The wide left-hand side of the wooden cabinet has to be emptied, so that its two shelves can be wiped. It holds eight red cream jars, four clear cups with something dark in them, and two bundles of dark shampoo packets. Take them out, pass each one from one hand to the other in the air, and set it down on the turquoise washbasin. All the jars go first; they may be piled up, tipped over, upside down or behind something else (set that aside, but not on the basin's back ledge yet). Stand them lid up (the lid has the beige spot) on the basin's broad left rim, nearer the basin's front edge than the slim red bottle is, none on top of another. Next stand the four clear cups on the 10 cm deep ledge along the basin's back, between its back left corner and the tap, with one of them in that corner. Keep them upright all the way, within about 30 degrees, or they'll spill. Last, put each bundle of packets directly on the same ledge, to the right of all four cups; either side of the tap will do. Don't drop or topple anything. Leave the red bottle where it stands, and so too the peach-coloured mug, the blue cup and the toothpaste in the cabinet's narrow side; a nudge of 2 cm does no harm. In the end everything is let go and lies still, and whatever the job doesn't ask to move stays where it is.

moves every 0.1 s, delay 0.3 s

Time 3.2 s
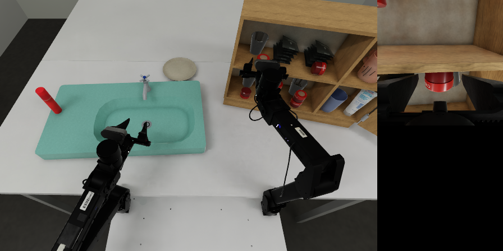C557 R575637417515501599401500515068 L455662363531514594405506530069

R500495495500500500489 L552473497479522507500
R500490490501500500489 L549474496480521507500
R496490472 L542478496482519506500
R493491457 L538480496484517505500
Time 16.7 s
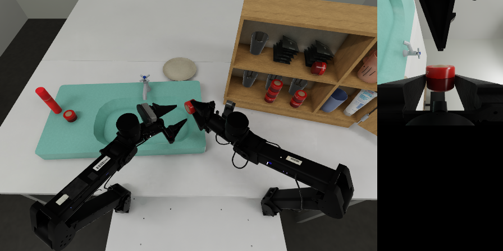C557 R504650369426500567501400501047 L495648362585501553447500585068

L513499511
L505499507501499500467
L501499504501499500467
L500500502500499500479
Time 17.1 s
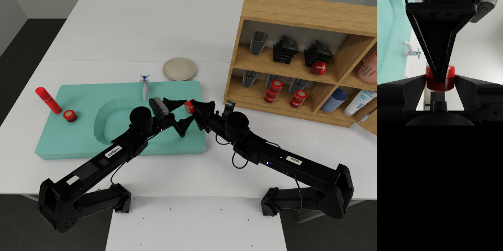C557 R504650369426500567501400501047 L504648368585501553447500585068

L501500500500500500488
R501500500500500500523 L500500500500500500488
R501500500500500500523 L500500500500500500488
R506501495499500499516 L493500496
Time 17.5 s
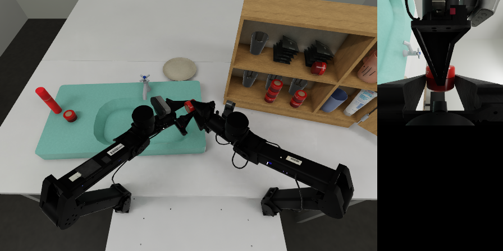C557 R504650369426500567501400501047 L505648369584501554446499584047

R512503490 L486499491
R526506486501502495505 L468503490498499504490
R538510485502504491505 L454508491496499509490
R548514497506508482500 L448515498492498514490
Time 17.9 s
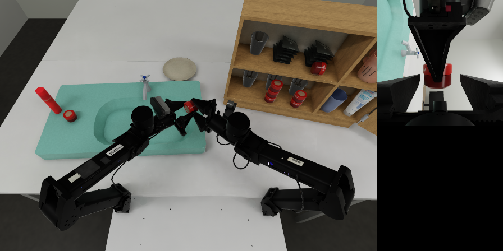C557 R505649368426498567502400500068 L503648368584501554446499584047

R553518509508512474500 L450519503490499518490
R553522516509513469500 L452520506490499519490
R551522518510513468500 L454521506490500519490
R550519519510513469500 L455520506490501518490
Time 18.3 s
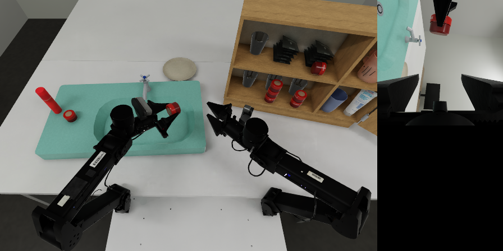C557 R521649365432502573490401493073 L486650367582513556444497583047

R550518519511513469500 L454519505490501518490
R551518519511513469500 L450520505489500520490
R551517519511513469500 L445521505488500521490
R551515518511513470500 L438523507487500523490
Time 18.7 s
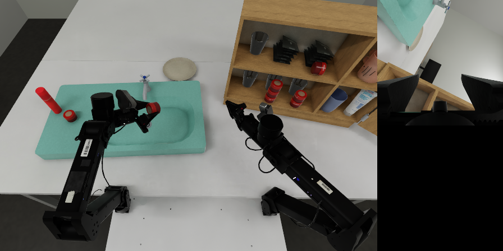C557 R542654373451513586453413486073 L467655372573539556441494581047

R551512518511512470500 L435524507486500525490
R551510519512512470500 L433523507486499526490
R550510519512512470500 L433523507486499525490
R549510520512512470500 L433522508485498524490
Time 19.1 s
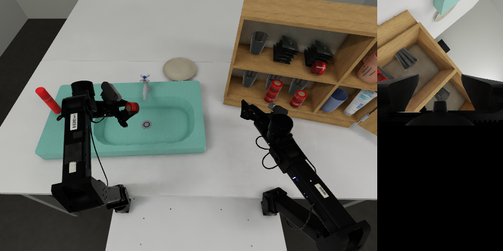C557 R563660380474515595422439488073 L444662377556565550441489580047

R550508522513513470500 L432522508485498524490
R544506525512511474500 L433521508485498524490
R539504527511509477500 L433521508485498524490
R523500523507505485500 L440523506484498520490
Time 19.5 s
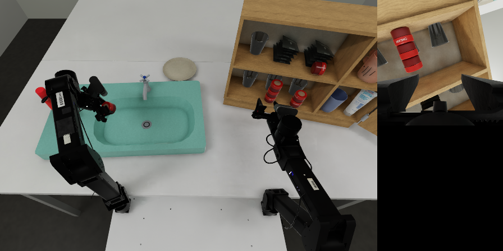C557 R581663387493509599405469496073 L421669382532585541443484580047

R511499518504502492500 L445524505484498517490
R503498510502500497500 L465530500482499508490
R501500504 L482534496481499500490
L496529493484500494490
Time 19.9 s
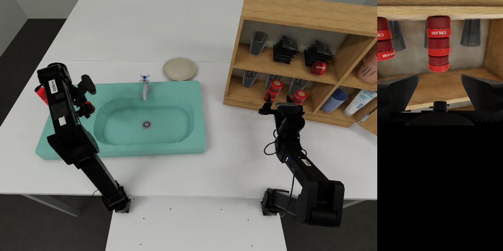C557 R596666397508497600400498508073 L393678388499597523447480582047

L501522492487500494490
R499502500 L502511493492500496490
R499502500 L503505494495500497490
R499502500 L503502494497499498490
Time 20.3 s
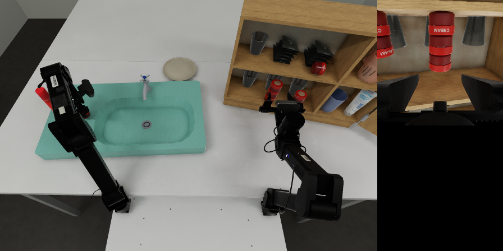C557 R597665399508495600400500508073 L385689390496600505447494584047

L503502494497499498490
R500502500 L503503494497500498490
L503502494497500498490
L502502496
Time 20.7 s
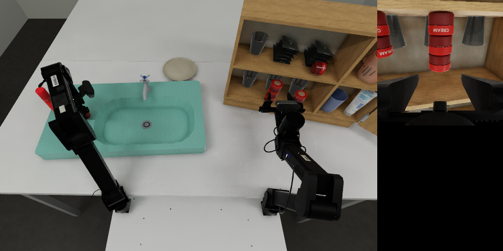C557 R597665399508495600400500508073 L385690390498600502447497585047

L501502497
hold
hold
hold
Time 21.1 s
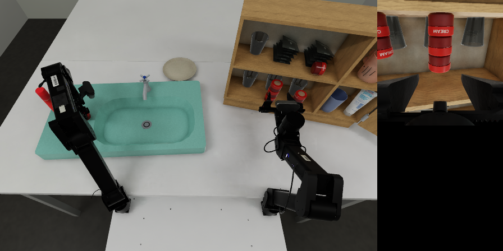C557 R597666399508495600400500508073 L386690388499600500447499585047

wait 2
R501500510 L501500500500500499515
R501501519 L500500500500500499515
R501499527 L500500501500500500511
R502497530
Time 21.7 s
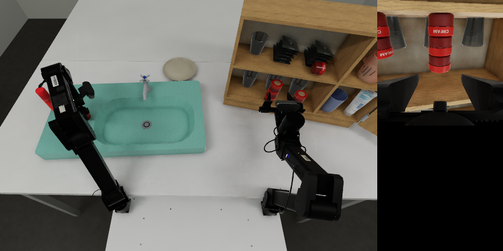C557 R597666400508496600400500508073 L386690388499600500447500585048

R502497525 L500492501504500502500
R501498518 L500484501508500504500
R500497509502500500461 L510469499514499505508
R500498503501500500461 L521460498518499504508
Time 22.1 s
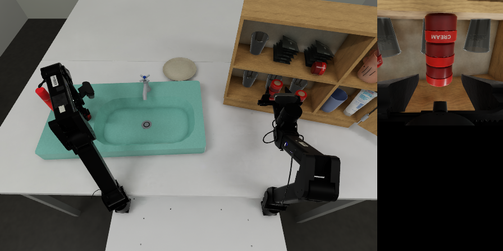C557 R597667409507497600400500507073 L386691388500600499446500584061

R500498501501500500474 L541462495516498498500
R500498501501500501488 L555469492512498492500
R500493496501500501488 L564476488508498487500
R499488491501500500488 L567477486507497485500
